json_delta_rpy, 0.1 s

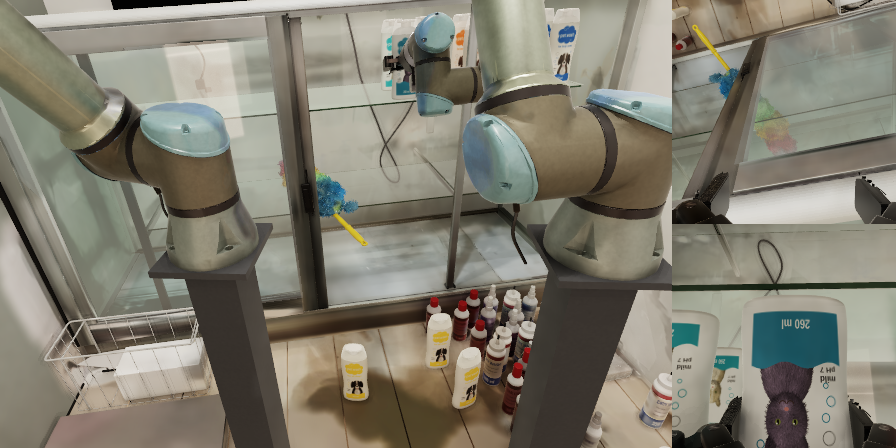R 637 -29 865, 92 18 -35, -19 98 0, 70. L 374 364 1096, 46 0 -89, 1 100 1, 88. Camera -566 2 1048, 86 14 -48, 12 -99 -6

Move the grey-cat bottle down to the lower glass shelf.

{"right": {"position": {"x": -6.0, "y": -1.0, "z": 0.4}, "grip": 0.70}}
